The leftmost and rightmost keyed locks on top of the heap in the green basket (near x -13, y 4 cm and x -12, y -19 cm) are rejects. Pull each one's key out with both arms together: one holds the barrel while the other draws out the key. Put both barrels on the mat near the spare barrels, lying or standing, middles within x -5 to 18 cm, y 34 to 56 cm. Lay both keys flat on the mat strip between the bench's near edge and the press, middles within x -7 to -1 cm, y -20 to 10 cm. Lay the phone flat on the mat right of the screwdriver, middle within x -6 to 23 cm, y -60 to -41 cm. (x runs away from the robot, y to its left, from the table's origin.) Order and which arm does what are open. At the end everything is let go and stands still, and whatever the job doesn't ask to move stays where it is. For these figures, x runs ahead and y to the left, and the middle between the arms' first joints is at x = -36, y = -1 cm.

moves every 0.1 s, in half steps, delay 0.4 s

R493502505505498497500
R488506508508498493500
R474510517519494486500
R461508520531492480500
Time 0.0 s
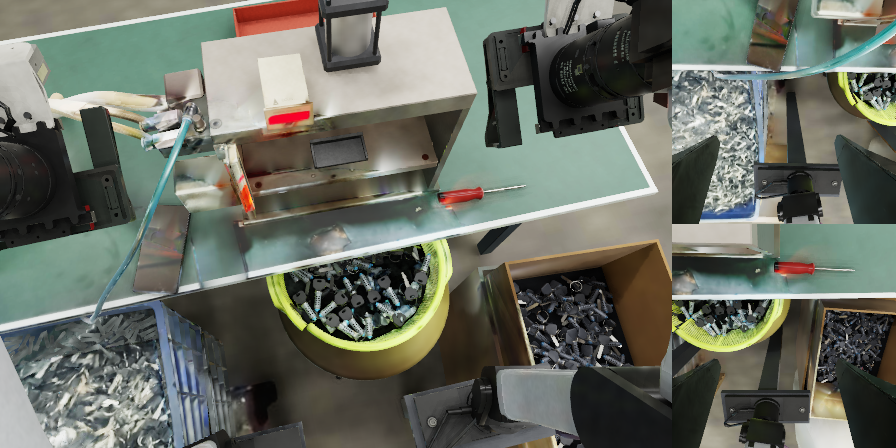C569 R552607318489588545598502519087 L438607291487590543597503524087

R452508514538492475500
R453510510538496473500
R448518503538498473500
R447522501538500473500
R470514496528504482500
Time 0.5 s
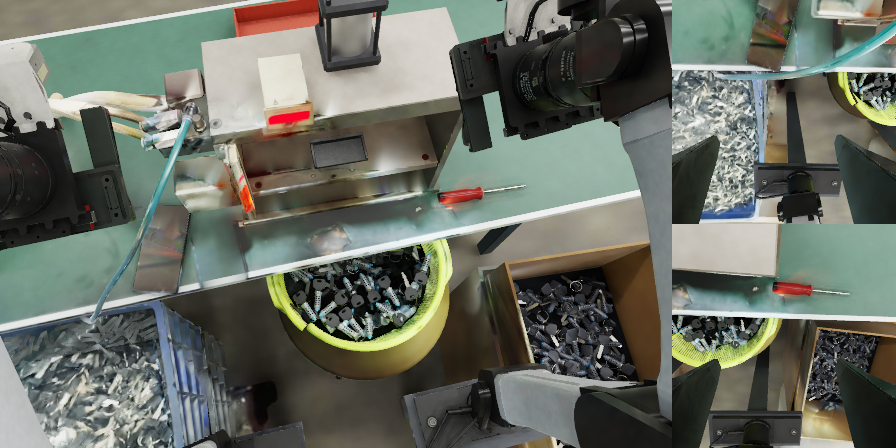C569 R546611323491584553596493526087 L438607291487590543597503524087

R473510492526506485500
R461508490530504486500
R444512484529500488500
R445518482527502487500
R448518483525504489500
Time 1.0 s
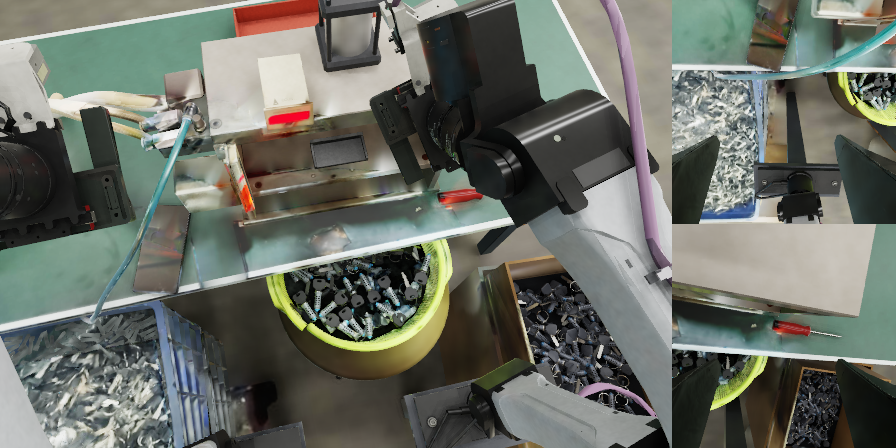C569 R532618325497571570590472532087 L438607291487590543597503524087

R447518482522504491500
R465510490518506494500
R461520490515508495500
R452526486515508495500
R439534481515504495500
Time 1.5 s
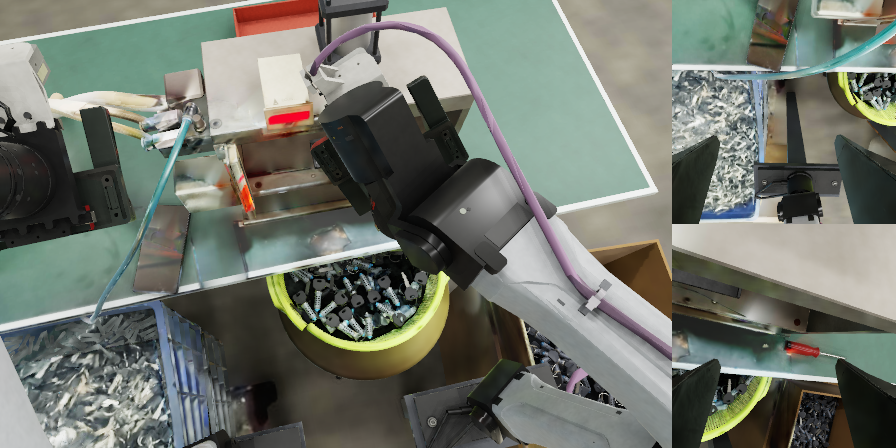C569 R517624321497560580585459534087 L438607291487590543597503524087

R458526487511506496500
R462526486511508498500
R456530484512508501500
R443542478512506501500
R461534483510506500500
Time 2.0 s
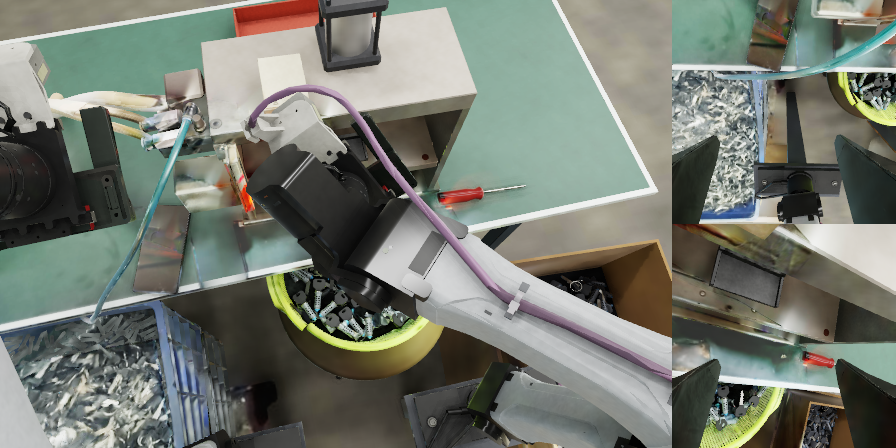C569 R506631317498554584581451533087 L438607291487590543597503524087

R463534482510508502500
R459536481509508504500
R448550475509506504500
R461536481507506506500
R463534482507506508500
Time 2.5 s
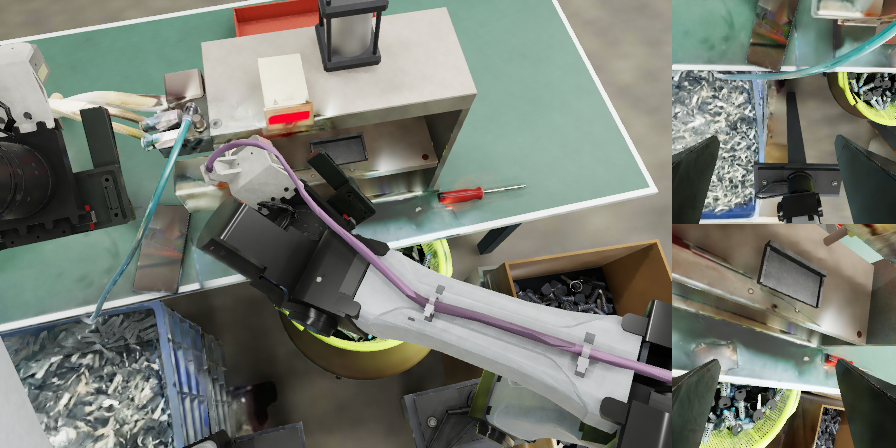C569 R496640313500551586578447532087 L438607291487590543597503524087

R457536481508508510500
R444548474507506508500
R453532480506506509500
R441516481507506516500
R427506480508506522500
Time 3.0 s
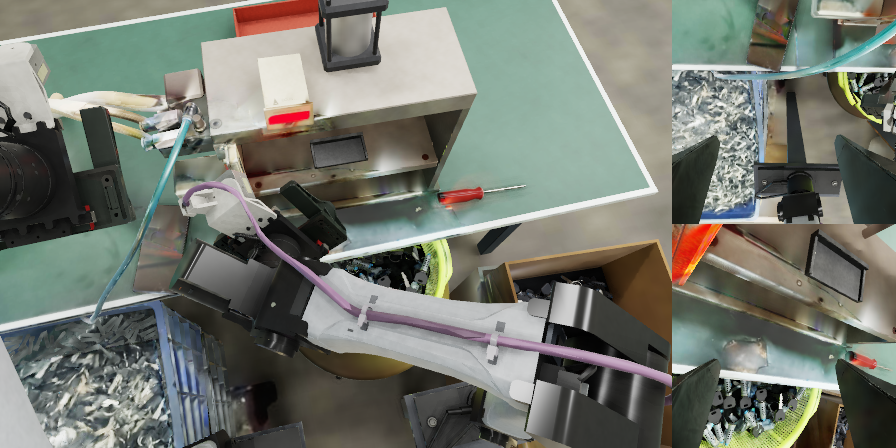C569 R488650308501551586577445532087 L438607291487590543597503524087

R416516474506504522500
R437512478504504517500
R433504479504506519500
R421496477503508523500
R404498471502506527500
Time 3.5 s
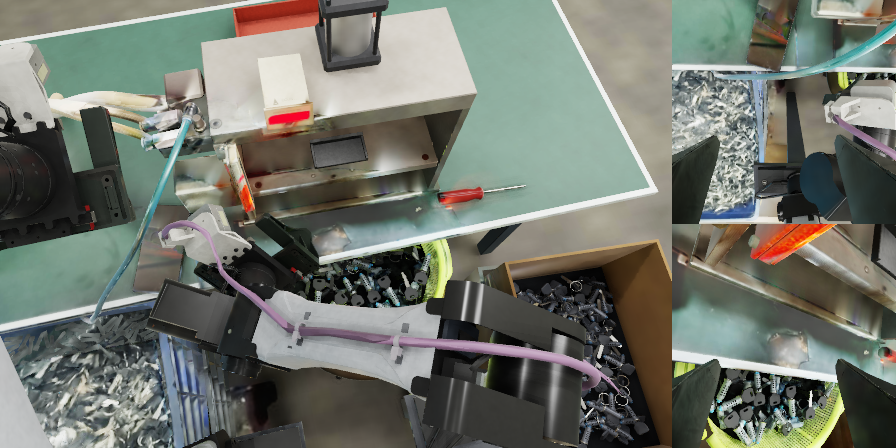C569 R479661302500551586577446532087 L438607291487590543597503524087

R425496478503506523500
R426494482501508525500
R416490482500510529500
R399490476499512535500
R421492479498510528500
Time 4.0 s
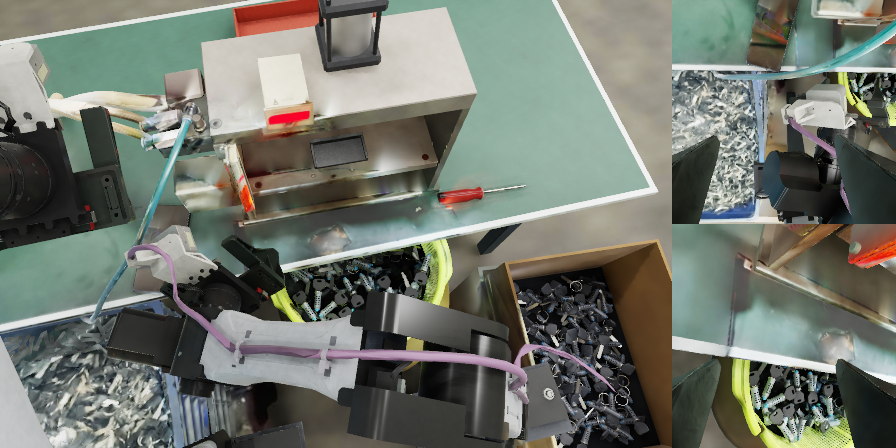C569 R466666297498553585581451533087 L438607291487590543597503524087

R420498481499512533500
R414500484502516537500
R410502483502516537500
R413508487508520541500
R419508497512522539500
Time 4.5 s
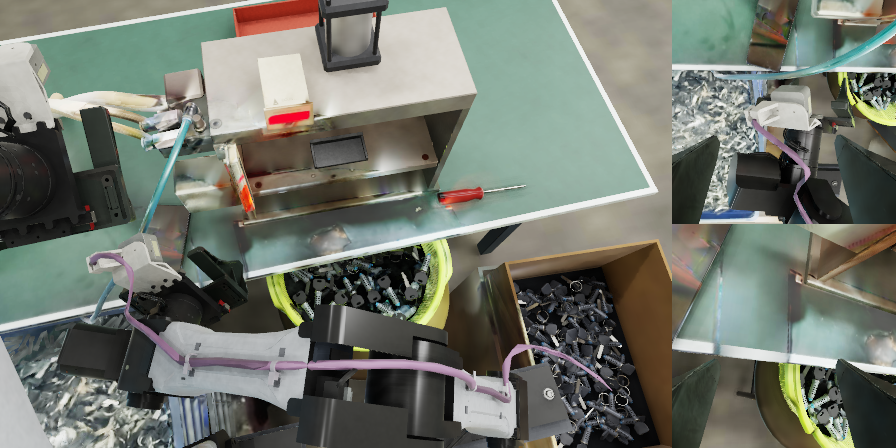C569 R453667293496554584587461529087 L438607291487590543597503524087

R436504503513522534500
R448502505518520532500
R452496506520518533500
R454494506520518531500
R462492504517514524500
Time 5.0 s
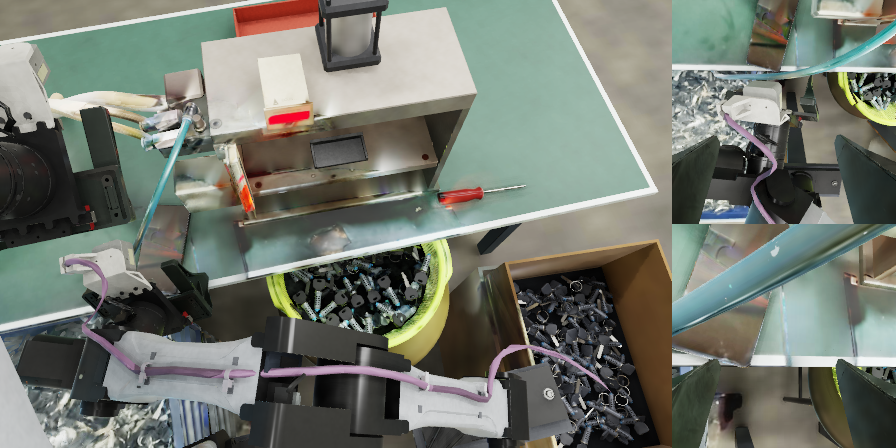C569 R438671291495552585595477520087 L438607291487590543597503524087

R467492501518512522500
R471492500518510520500
R471492500518510520500
R472492498519510518500
R474492498519508518500
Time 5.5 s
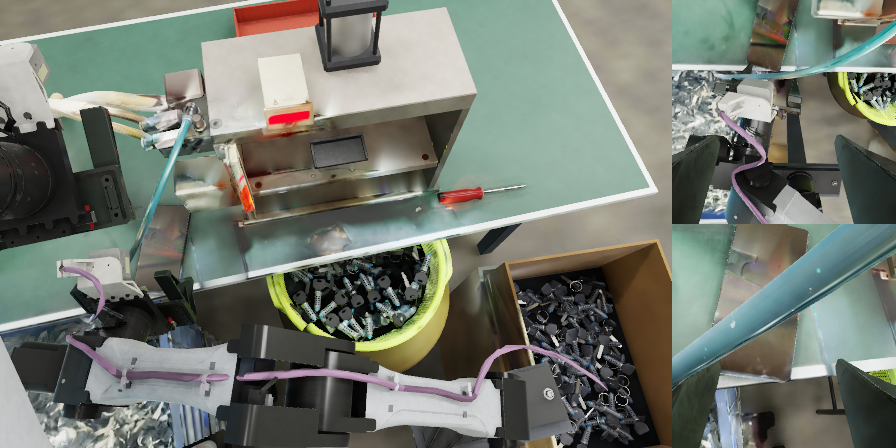C569 R432674292497546589599488509087 L438607291487590543597503524087

R474492498518506520500
R478490497517506518500
R480486500513504515500
R482486498512504513500
R488484499509502508500
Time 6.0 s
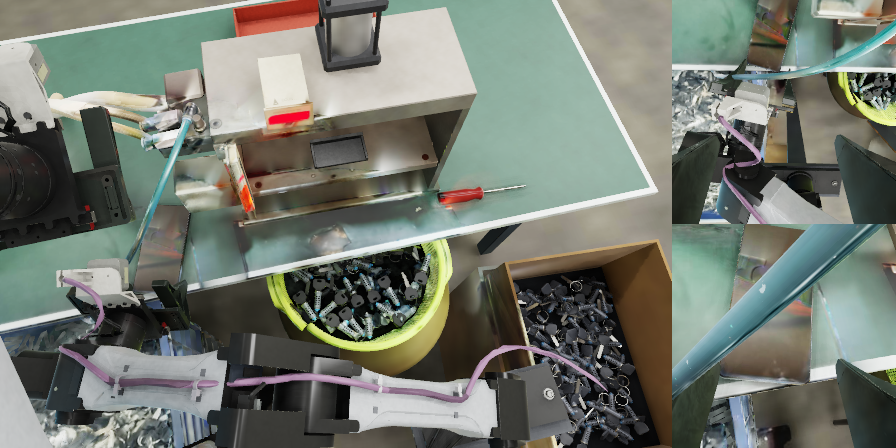C569 R429676292499540592600493504087 L438607291487590543597503524087

R486486499509502508500
R488488497509502508500
R488488497509500508500
R492490498507500506500
R497494497
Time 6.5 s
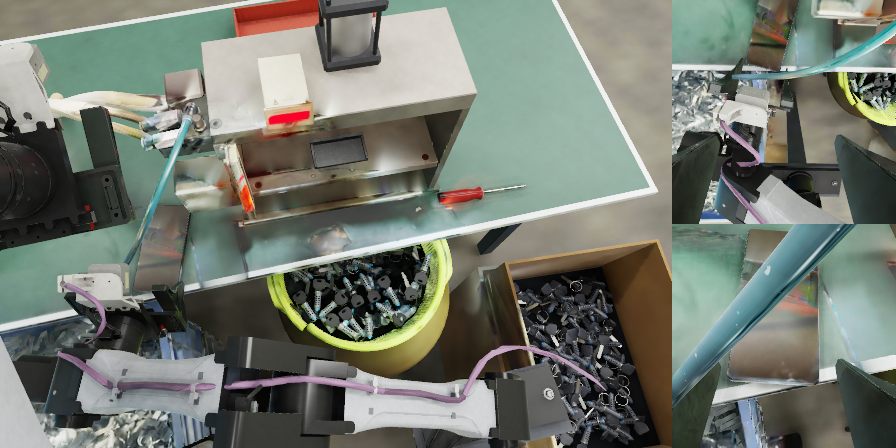C569 R427676293499537593600498502087 L438607291487590543597503524087

hold
hold
hold
hold
hold
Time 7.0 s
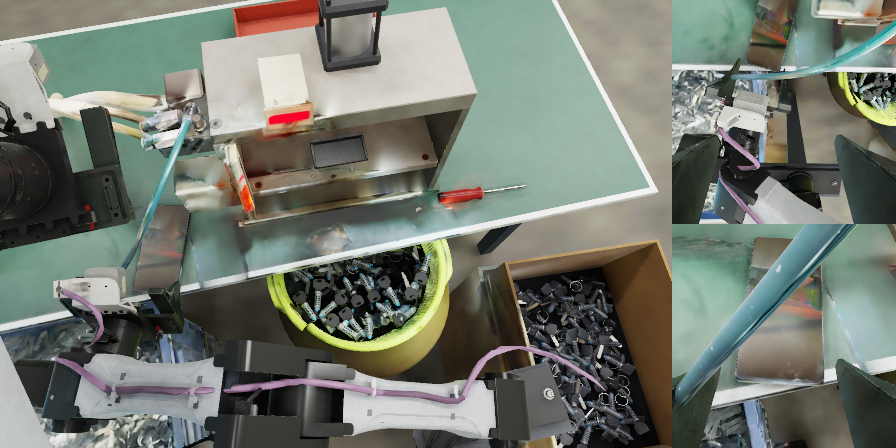C569 R426675292498534594600500502087 L438607291487590543597503524087

R499504504
R501506506
R503512513
R510520521498500498500
R517524526499500494500
R516516528499500494500
R517514534495502495500
